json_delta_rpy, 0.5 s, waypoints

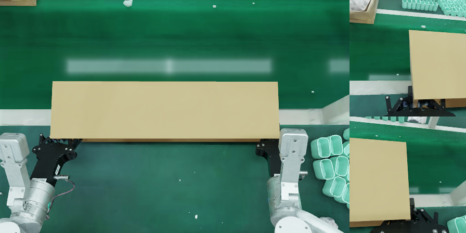R 424 -238 128, 86 -12 -49, -4 -99 16, 6. L 427 232 132, 86 -12 -49, -4 -99 16, 6. Camera 300 -7 856, 21 -1 -98, -2 -100 1

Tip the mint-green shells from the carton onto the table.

{"right": {"position": {"x": -57.3, "y": 0.1, "z": -1.4}, "rotation": {"roll": -0.4, "pitch": -19.9, "yaw": 0.1}, "grip": 0.00}, "left": {"position": {"x": -57.2, "y": 0.3, "z": -1.7}, "rotation": {"roll": -0.4, "pitch": -20.3, "yaw": -0.2}, "grip": 0.00}}
